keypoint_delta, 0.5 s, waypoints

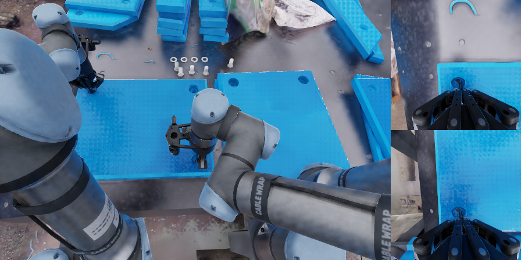R 51 706 228, 0 100 -5, -5 5 100, 0. L -345 716 483, -1 100 -4, 100 1 5, 0. Camera 753, 5 91 42, 100 -5 0

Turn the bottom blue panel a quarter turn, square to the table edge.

R509445502499501505500500496 L506446505507500500498501500
